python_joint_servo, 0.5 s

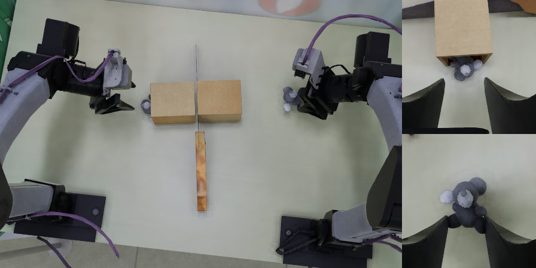R joints -1 98 61 -46 -41 -69, 305 -229 55, 11 66 -74, 95 -29 -12, 44. L joints -5 84 52 -43 57 71, 258 162 102, 6 -84 -54, -100 -9 3, 49. Camera 11 -20 978, 20 2 -98, 11 -99 0
right.servo_j([-0.018, 1.709, 1.064, -0.804, -0.722, -1.206])
right.gripper.move(0.044)
left.servo_j([-0.091, 1.471, 0.901, -0.746, 0.987, 1.238])
left.gripper.move(0.049)

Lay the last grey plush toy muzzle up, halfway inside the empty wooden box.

right.servo_j([0.074, 1.882, 1.221, -0.970, -0.815, -1.621])
right.gripper.move(0.028)
left.servo_j([-0.087, 1.471, 0.906, -0.754, 0.994, 1.249])
left.gripper.move(0.050)
